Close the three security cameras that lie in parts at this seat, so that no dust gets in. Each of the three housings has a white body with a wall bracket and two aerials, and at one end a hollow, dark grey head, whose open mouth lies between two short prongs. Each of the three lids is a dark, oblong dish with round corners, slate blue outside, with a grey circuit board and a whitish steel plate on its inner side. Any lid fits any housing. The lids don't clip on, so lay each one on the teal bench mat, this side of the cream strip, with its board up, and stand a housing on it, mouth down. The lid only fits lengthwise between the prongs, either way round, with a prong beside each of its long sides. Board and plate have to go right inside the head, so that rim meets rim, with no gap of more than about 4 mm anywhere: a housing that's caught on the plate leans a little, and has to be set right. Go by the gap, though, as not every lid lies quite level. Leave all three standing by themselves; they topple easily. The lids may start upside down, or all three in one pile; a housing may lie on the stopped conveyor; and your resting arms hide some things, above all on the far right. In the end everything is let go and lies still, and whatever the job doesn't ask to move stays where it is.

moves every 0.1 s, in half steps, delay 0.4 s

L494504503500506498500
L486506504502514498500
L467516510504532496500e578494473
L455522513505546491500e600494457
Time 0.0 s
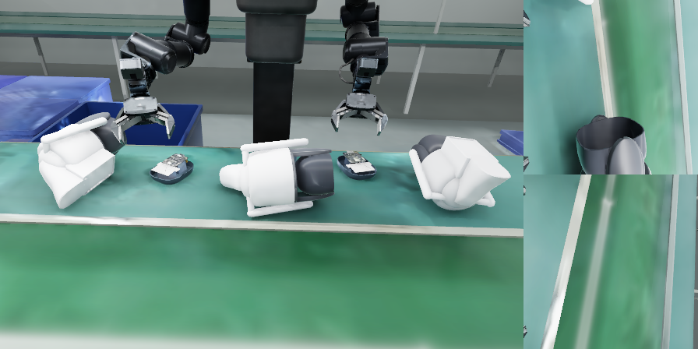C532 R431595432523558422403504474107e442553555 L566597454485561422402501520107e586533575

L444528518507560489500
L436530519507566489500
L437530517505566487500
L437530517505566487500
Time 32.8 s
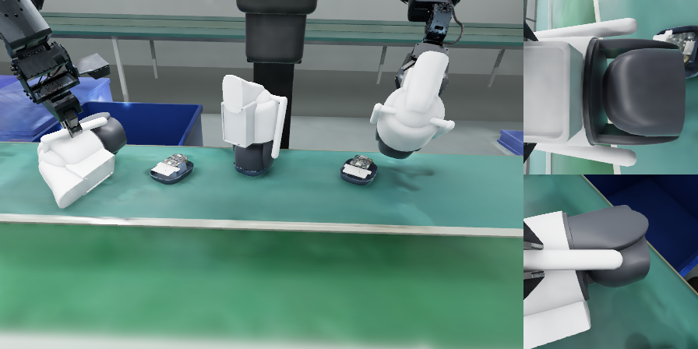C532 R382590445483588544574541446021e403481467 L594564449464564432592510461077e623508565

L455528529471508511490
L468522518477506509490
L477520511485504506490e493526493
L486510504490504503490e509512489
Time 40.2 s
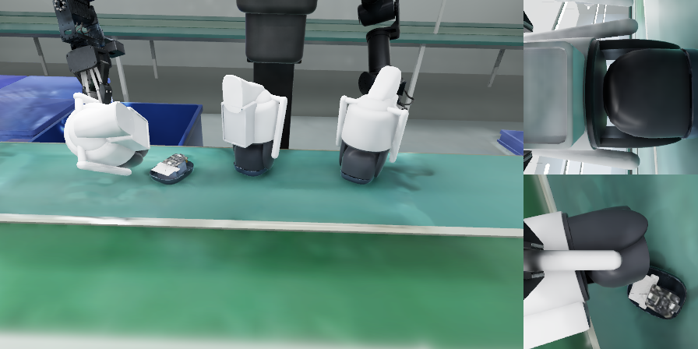C532 R404573445524587456594469489021e384459522 L581585470446501416584503446101e600530572

R533512545462480482490
R531516543464482484490
R531520545466484484490
R526524537472486487490
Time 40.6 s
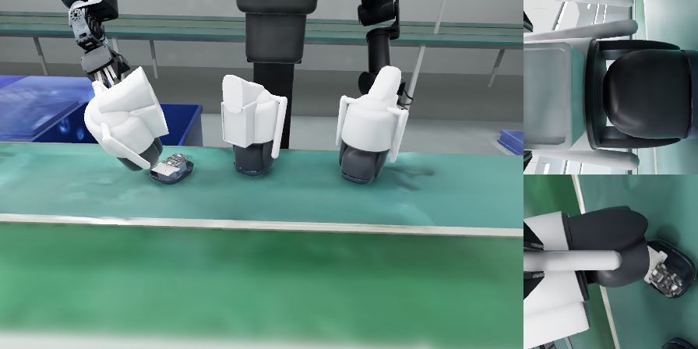C532 R412572452543565438589458517021e383462527 L581585470446501416584503446101e600530572

R524528532479488490490
R516522518485492494490
R509518513492494497490
R504510504496496498490
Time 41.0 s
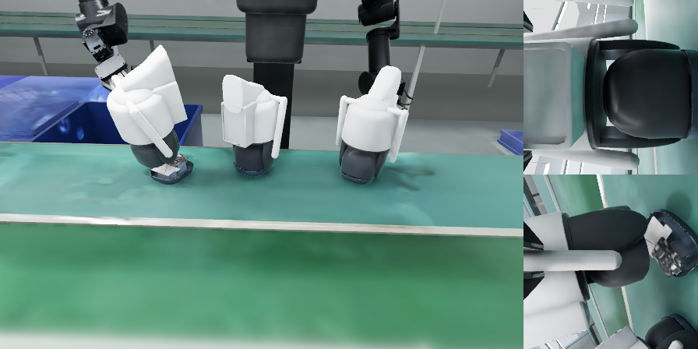C532 R418574460558541430580455540021e380475527 L581585470446501416584503446101e600530572

R502506500
hold
R498498496
R498496496
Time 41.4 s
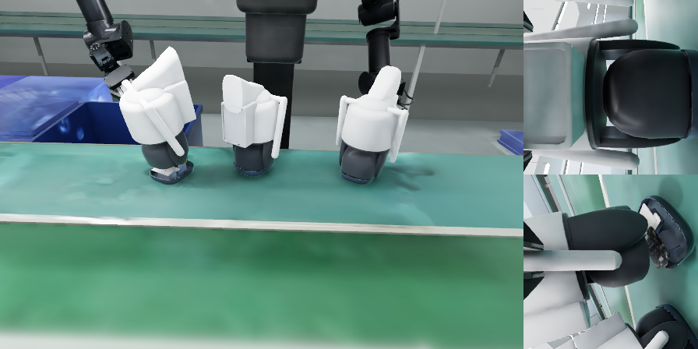C532 R421579464564533430576456548021e379485525 L581585470446501416584503446101e600530572

R498496496
R500496498
R500498498
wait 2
R498504500 L502500502
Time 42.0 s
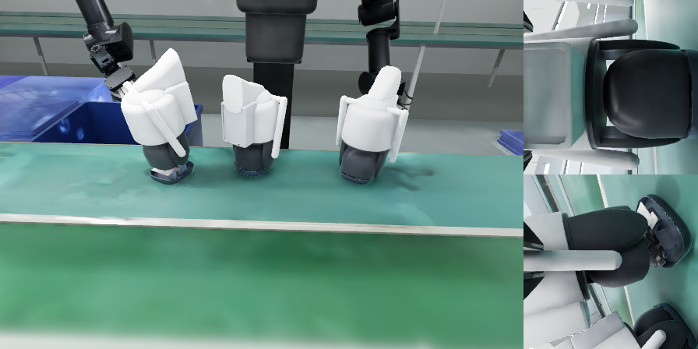C532 R422579465564532431575456549021e379486525 L581585470446501416584503446101e600530572

R498508500 L505500506
R498520502498498498490 L508500515
R496526504 L512500521
R497530506 L522502534
R499526508 L527502541
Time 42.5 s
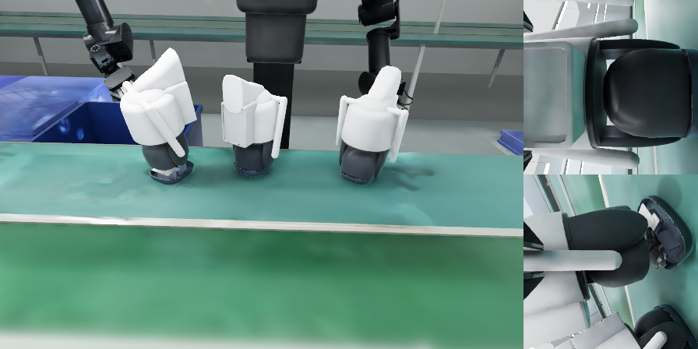C532 R421579464564532430575456549021e379487525 L581585471447501415585503447101e600530572

R501520506500500498490 L532504551
R500516504 L536502556
R503510506 L534502553
R503504506 L529502545
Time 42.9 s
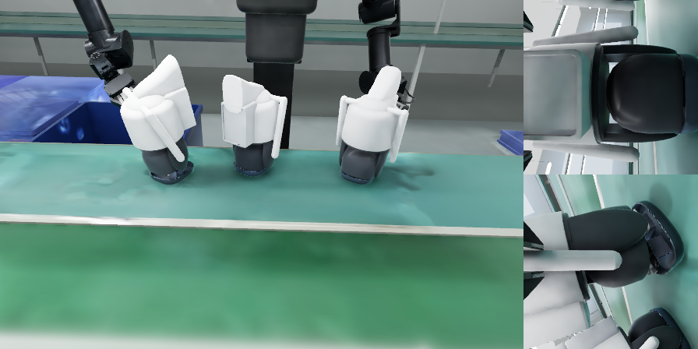C532 R420584465565531431575457550021e379492524 L584585476447500416584503447101e601528573

R503504510 L519502530
R505504511500500498490 L510502519
R505504513 L503500508
R505506513498500498490
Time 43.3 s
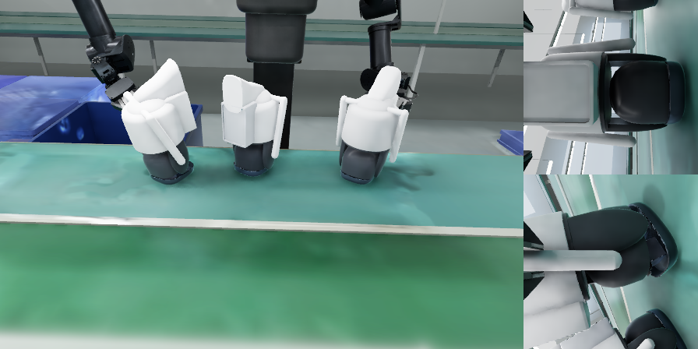C532 R420586465565530430574456551021e380495524 L591585486447500415585503447101e601525574

R504508516494500501490
R506510517492500501490
R508512517492500503490
R512512517492500503490
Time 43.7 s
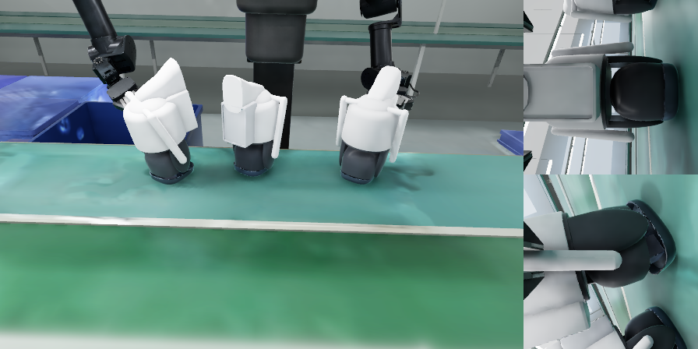C532 R421586466565529430574456551021e380496524 L593585490447501415585503447101e602524575

R512510517492500505490
R514510517493500507490
R514510515495498509490
R514508515495498509490
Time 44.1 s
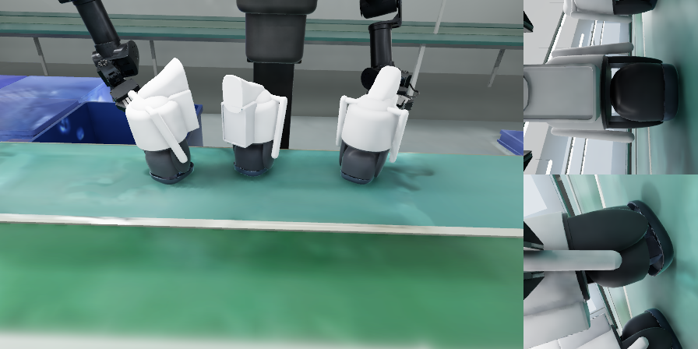C532 R422587469564525428575461553021e380501524 L593585490447501415584503447101e602524575

R512508515495500507490
R509510513495500507490
R507508511
R505506508498500502490
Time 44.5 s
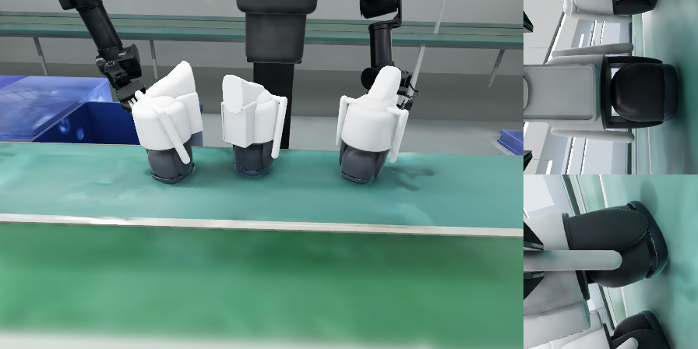C532 R424589471563525427577469556021e381504524 L593585490446501416584503447101e602524575

R505504506
R502502504
hold
hold
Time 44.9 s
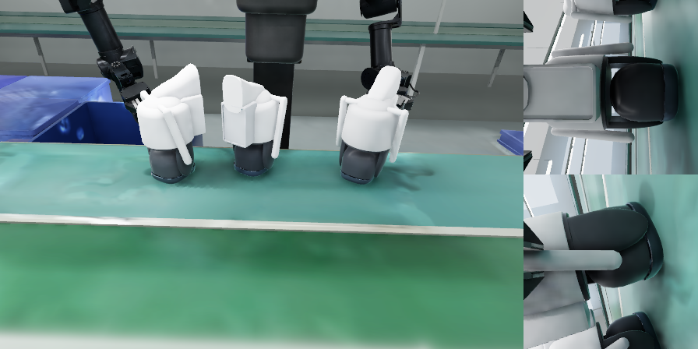C532 R426590473562524426578474557021e382506524 L593585490446501416584503447101e602524575

R502502502500498500520
R502502502500498500520
R500502502502500500517
R498502500502500500505
hold
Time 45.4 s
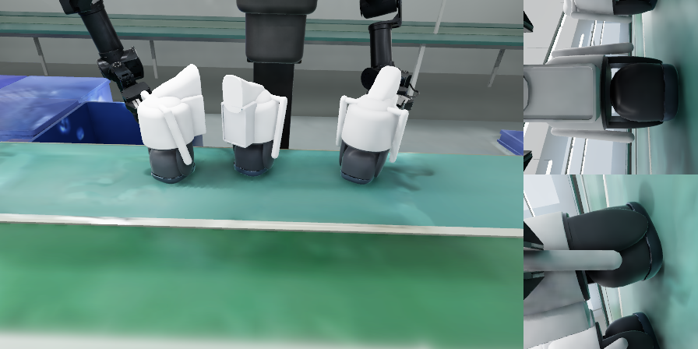C532 R426590473562524425578474557021e382507525 L593585490446501416584503447101e602524575

hold
hold
hold
hold
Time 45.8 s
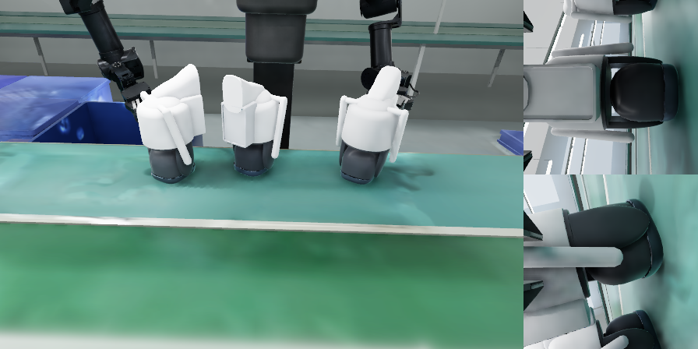C532 R427590473563524426578474557039e382507525 L593585490446501416584503447101e602524575

R496500504
R493498509
R484494520
R477494529
R468492542
R463490548
R463492550
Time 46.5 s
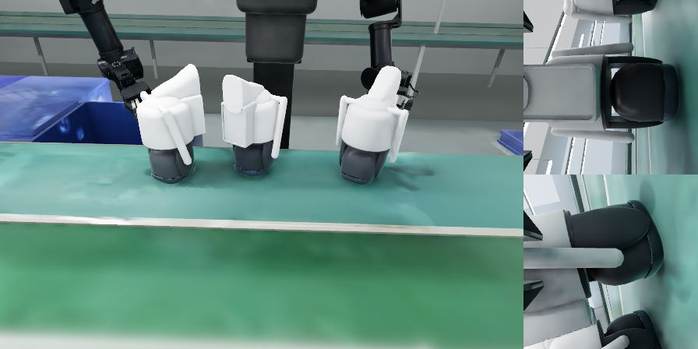C532 R426589474563523426578474557039e382507525 L593585490446501416584503447101e602524575

R467492546
R478494535
R486498524
R493500511
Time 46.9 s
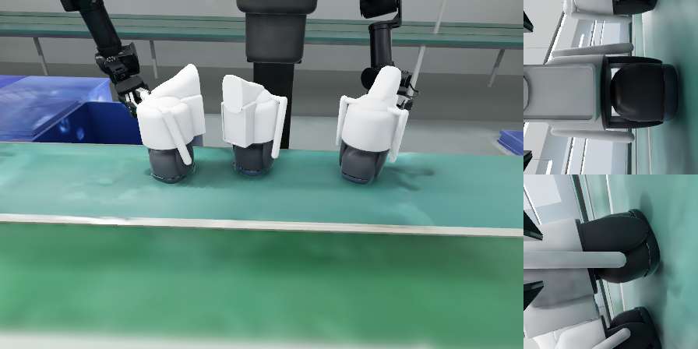C532 R419587481563523426578474557039e382506526 L593585490446501416584503447101e602524575

R498502504
hold
hold
hold
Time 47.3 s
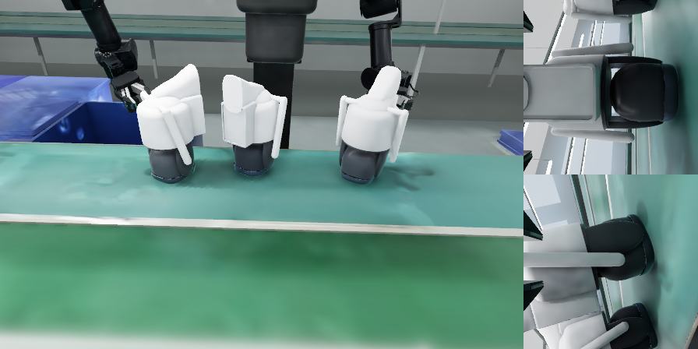C532 R415586487563524426578474557039e382505528 L593585490446501416584503447101e602524575

hold
hold
hold
hold
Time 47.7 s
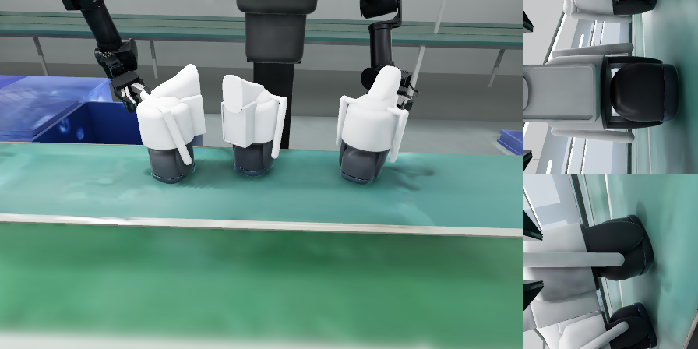C532 R415586487563524426578474557039e382505528 L593585490446501416584503447101e602524575

hold
hold
hold
hold
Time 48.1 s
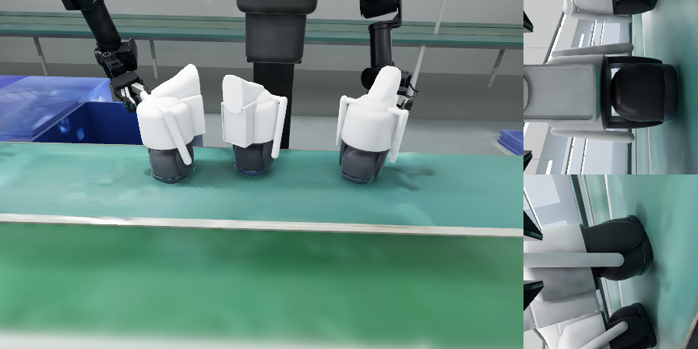C532 R415586487563524426578474557039e382505528 L593585490446501416584503447101e602524575

hold
hold
hold
hold
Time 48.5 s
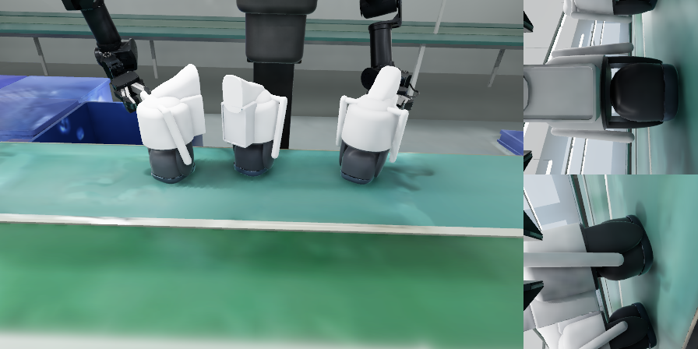C532 R415586487563524426578474557039e382505528 L593585490446501416584503447101e602524575

done
